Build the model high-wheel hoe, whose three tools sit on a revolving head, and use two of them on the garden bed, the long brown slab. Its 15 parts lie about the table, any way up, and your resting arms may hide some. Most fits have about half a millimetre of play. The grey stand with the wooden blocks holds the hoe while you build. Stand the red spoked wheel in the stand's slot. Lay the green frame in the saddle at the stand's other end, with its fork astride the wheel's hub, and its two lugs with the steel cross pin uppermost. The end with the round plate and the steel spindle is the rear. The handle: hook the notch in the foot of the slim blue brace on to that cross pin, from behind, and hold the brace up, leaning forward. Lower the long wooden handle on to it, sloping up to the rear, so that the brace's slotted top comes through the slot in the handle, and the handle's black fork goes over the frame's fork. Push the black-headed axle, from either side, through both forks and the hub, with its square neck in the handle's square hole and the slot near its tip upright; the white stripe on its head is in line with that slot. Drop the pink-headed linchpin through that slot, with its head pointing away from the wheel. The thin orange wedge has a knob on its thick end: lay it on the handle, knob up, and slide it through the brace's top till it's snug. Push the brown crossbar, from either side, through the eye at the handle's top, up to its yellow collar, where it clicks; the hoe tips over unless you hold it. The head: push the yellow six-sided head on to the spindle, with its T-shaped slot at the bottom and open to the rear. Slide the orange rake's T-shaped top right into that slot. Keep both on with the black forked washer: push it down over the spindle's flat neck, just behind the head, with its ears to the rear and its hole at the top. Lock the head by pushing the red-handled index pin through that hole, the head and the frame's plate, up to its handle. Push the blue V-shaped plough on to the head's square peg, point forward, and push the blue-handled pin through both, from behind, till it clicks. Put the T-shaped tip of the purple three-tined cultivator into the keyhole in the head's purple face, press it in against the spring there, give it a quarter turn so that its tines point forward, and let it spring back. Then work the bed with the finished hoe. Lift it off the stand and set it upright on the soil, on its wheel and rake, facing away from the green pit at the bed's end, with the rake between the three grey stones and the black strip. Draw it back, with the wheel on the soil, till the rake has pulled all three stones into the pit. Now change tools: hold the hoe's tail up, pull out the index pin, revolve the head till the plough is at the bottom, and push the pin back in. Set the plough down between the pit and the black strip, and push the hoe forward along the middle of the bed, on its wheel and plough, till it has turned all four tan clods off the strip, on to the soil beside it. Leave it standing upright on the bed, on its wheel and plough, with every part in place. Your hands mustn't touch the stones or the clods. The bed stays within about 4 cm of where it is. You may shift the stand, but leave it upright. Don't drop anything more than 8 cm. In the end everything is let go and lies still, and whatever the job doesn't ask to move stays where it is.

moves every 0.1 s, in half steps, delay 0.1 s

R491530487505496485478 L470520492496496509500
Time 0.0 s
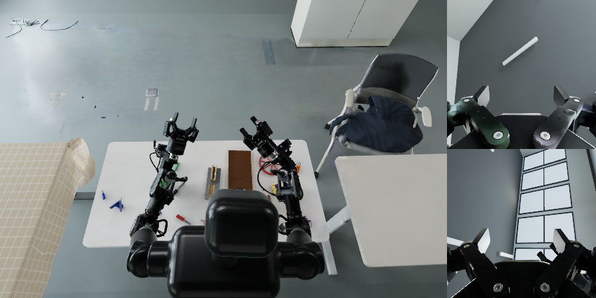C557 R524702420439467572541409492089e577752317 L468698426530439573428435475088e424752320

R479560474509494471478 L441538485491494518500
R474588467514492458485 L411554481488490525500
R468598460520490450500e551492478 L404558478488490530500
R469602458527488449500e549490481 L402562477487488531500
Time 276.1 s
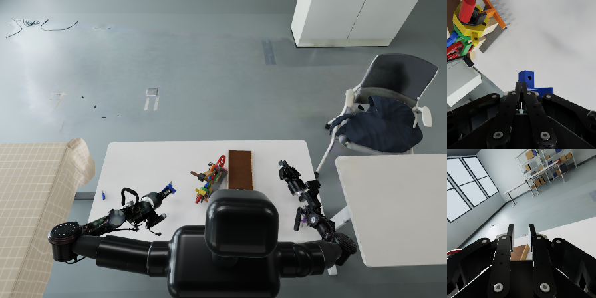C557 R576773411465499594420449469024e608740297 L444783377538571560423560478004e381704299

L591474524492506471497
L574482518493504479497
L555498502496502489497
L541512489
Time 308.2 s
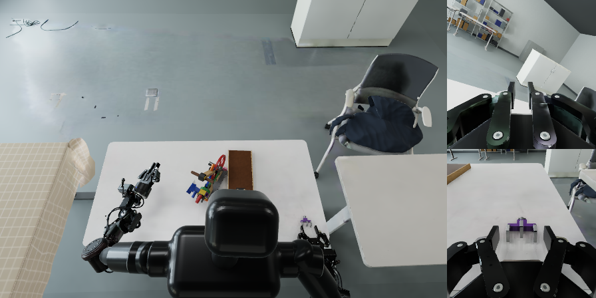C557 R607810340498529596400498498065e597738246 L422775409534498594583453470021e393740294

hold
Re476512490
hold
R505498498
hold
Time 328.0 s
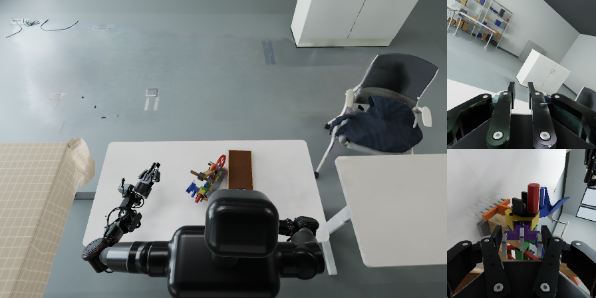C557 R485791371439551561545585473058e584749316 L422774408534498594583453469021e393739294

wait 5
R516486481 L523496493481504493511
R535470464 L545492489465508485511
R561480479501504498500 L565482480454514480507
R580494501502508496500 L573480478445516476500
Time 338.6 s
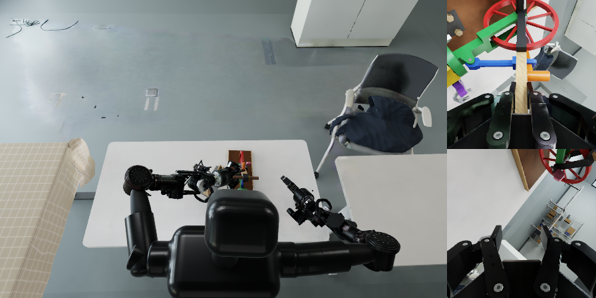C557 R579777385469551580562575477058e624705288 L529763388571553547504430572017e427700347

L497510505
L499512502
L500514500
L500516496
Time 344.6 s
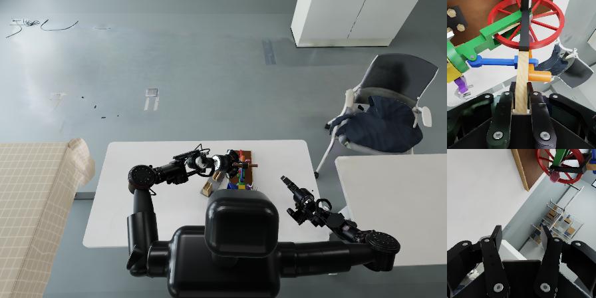C557 R579777385469551580562575477058e624705288 L529763399572562531505450586017e431700348

L503500530
L503500530
L502500528
L503500521
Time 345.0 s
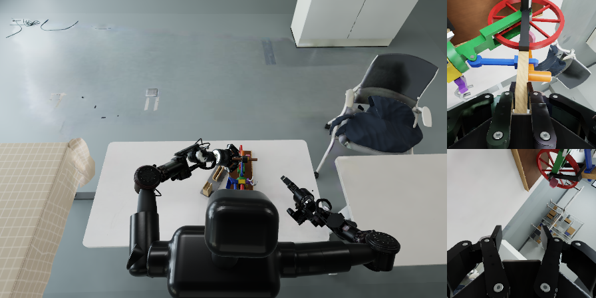C557 R579777385469551580562575477058e624705288 L529762406573561531505450587017e435702349

L504500520
L503500517
L503500512
L503500512
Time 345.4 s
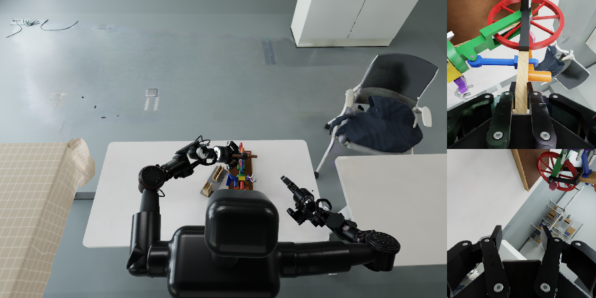C557 R579777385469551580562575477058e624705288 L529762409573561531505450587017e438703349

L502500514
L502500514
L502500510
L503500504
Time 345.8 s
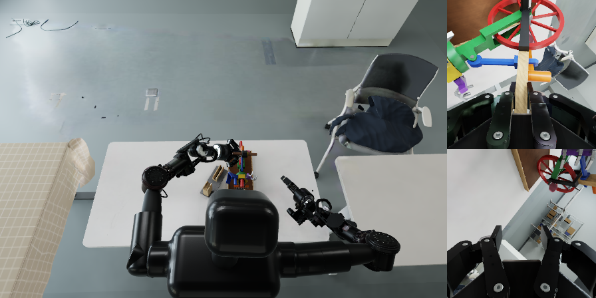C557 R579777385469551580562575477058e624705288 L529763412573561531505450587017e441704349

hold
hold
hold
R467486508509486495469
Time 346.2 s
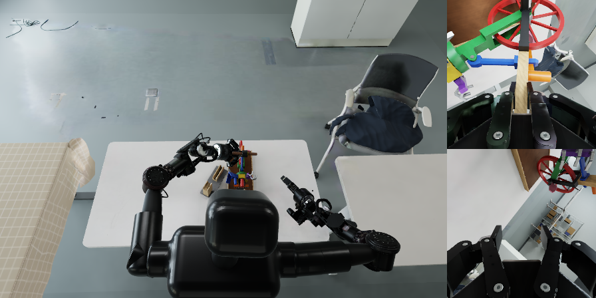C557 R579777385469551580562575477058e624705288 L530763412572561532505450586017e441704349

R436472518518472491469
R408462520524464492480
R398458517528460489495
R395458507528458487500
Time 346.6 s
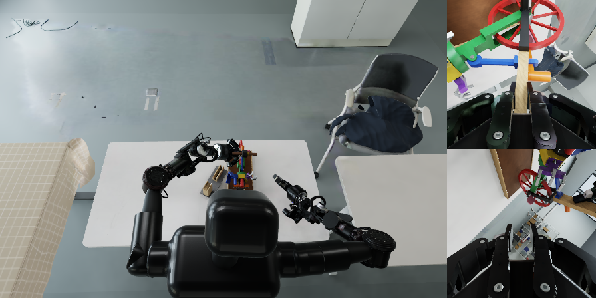C557 R565771388455542579570572501028e623709291 L530763412572561532505450586017e441704349

R394458502529456485500
R393460492530456484500
R393460486532456484500
R392466475533452483500
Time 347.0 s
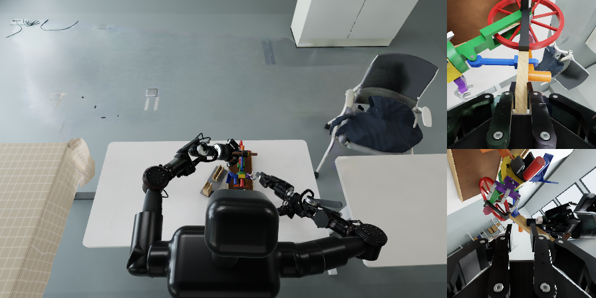C557 R542762388436533569571558539028e621714298 L530763412572561531505450586017e441704349

R395470469534450481500
R403476462535452479500
R410480456535452477500
R418490449534450476500
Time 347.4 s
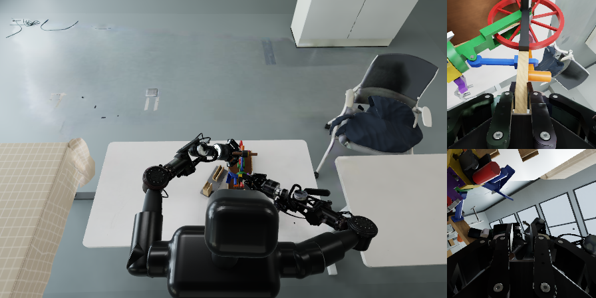C557 R520757380418529550558533575028e618716306 L530763412572561531505450586017e441704349

R427496449535452475500
R439506451535454473500
R447510450535454473500
R461518452536454471500
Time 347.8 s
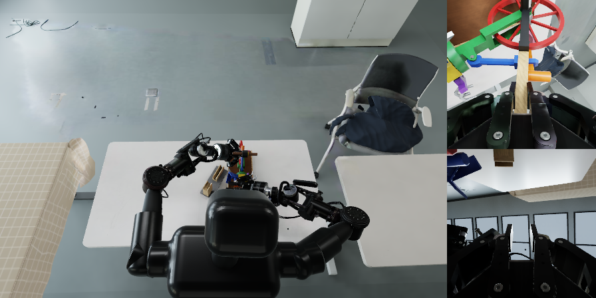C557 R505757369411536527530501595028e614716314 L530763412572561531505450586017e441704349

R470522457536454471500
R482528464535456468500
R491530469535458468500
R502532479538460467500e477456538
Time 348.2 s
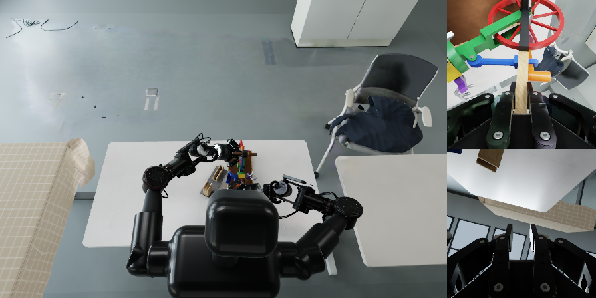C557 R500763359415552509494472596028e609712322 L530763412572561531505450586017e441704349

R510534485539458466500e475448539
R521532494537458465500
R527530504537462465500
R535526519540464464500
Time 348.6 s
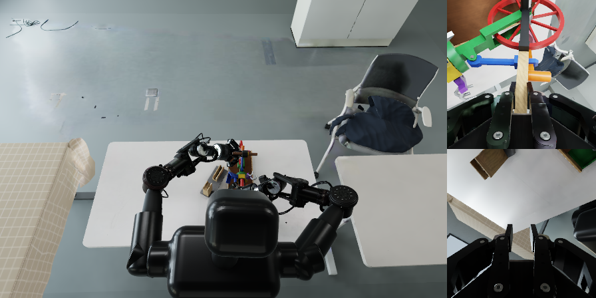C557 R503771355429571503457454578028e604704329 L530763412572561531505450586017e441704349

R539524525538464463500e465432527
R544516537539464461500e461422526
R552508549542464460500
R553498557542466460500
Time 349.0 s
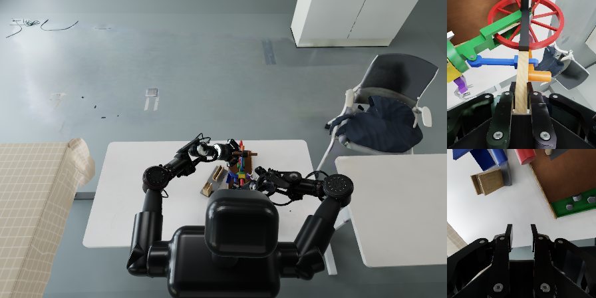C557 R512777361451586509426452548028e598692334 L530763412572561531505450586017e441704349

R554492562542468460500e463434509
R545484558536474466500e461430503
R540478555530478470500
R528480543522484477500
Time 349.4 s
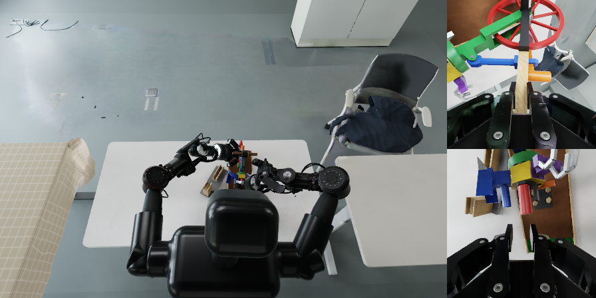C557 R523776373471592526408466518028e591681335 L530763412572561531505450586017e441704349

R520482532517490484500
R510490516508494493500e479470497
R502496505e483476498
R501498503
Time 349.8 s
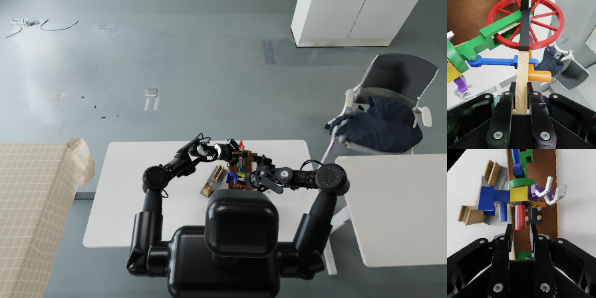C557 R527774378478592533404473509028e588676335 L530763412572561531505450586017e441704349

hold
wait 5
R494510504504502500500
R490520506508502502500
R493520501
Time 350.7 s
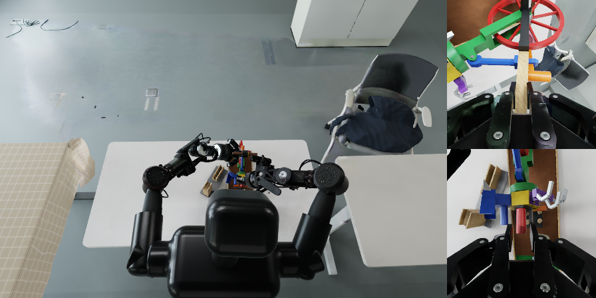C557 R526774379478591536404473509028e586675335 L530763412572561531505450586017e441704349

R497518501e468484507
R497516505e462478506
R501512512
R499508506
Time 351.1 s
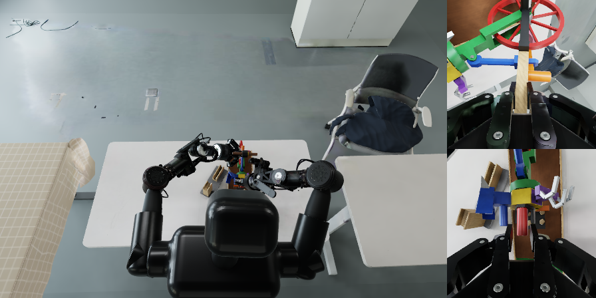C557 R525778379477590536404472508028e581674337 L530763412572561531505450586017e441704349

R499508502
R500512504e479496506
R499516506e475496506
R500510509
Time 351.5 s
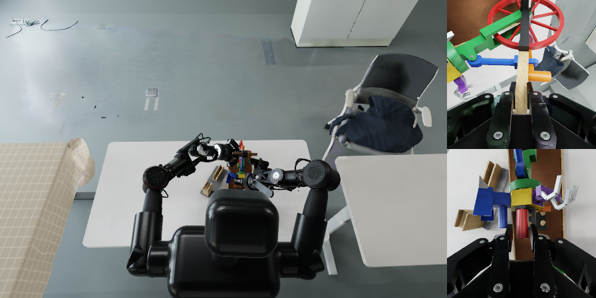C557 R524780380477590536404472509028e579674337 L530763412572561531505450586017e441704349

R500504504
hold
hold
hold
R500502500500502500473
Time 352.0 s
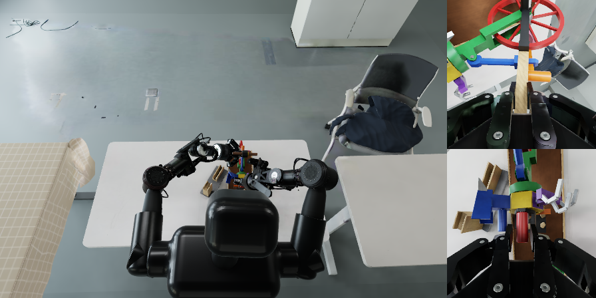C557 R524781381477590536404473508028e577674338 L530763412572561531505450586017e441704349

R500502500500502500473
R501502498500500500485
R501502498500500500485
R501502498498500499485
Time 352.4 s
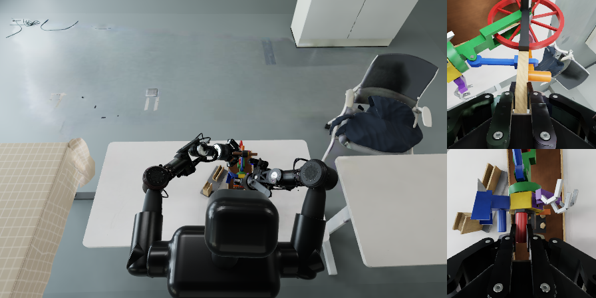C557 R524781381478590537404473509017e577674338 L530763412572561531505450586017e441704349

hold
hold
hold
hold
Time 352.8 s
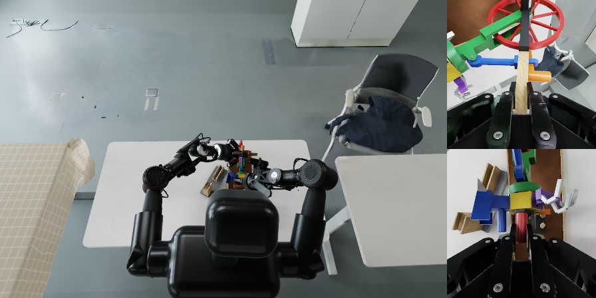C557 R524781381478590537404473509017e577674338 L530763412572561531505450586017e441704349

R499500493
R500498487
R500496478
R499496470
R497494465
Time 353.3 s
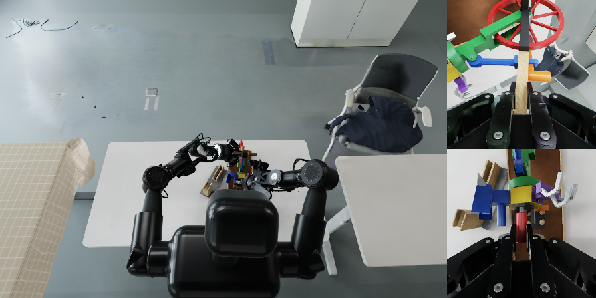C557 R524780378478590537404473509017e577673337 L530763412572561531505450586017e441704349

R499492462e491478491
R499492460e489476490
R499492462
R496486480
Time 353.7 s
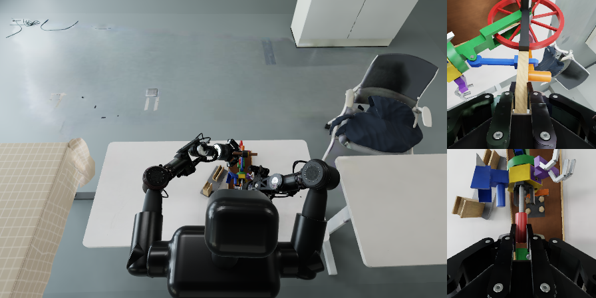C557 R524780370478591536404473510017e576669336 L530763412572561531505450586017e441704349

R493478501
R485476508
R476478508
R472492507e469490500
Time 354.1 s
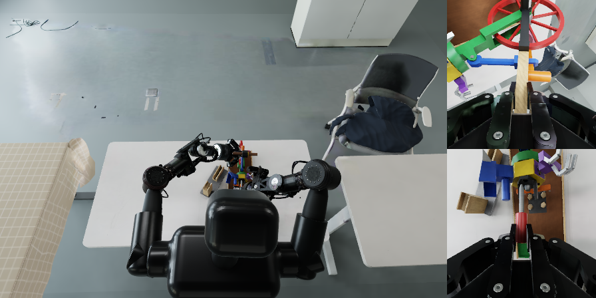C557 R522776369478591535404473510017e575667335 L530763412572561531505450586017e441704349

R471504504e464496505
R479510503
R479512503
R482518500
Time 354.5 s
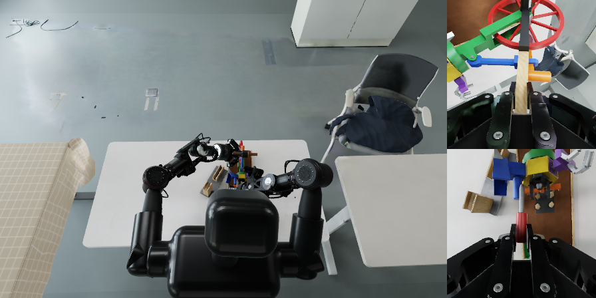C557 R518778369478591536404474509017e570667336 L530763412572561531505450586017e441704349

R485520499
R488522497
R490522497
R495524497
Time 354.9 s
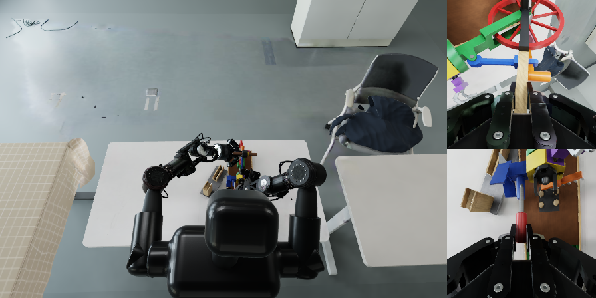C557 R515782368478591536404473509017e567671338 L530763412572561531505450586017e441704349

R499524497
R504524497
R507522499
R512522497
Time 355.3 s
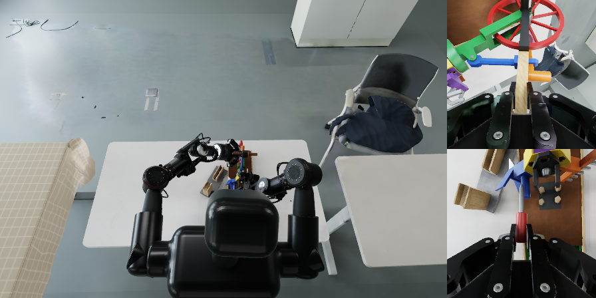C557 R515787367478591536404473509017e565675340 L530763412572561531505450586017e441704349

R514520498
R517518497
R519516498
R521514497
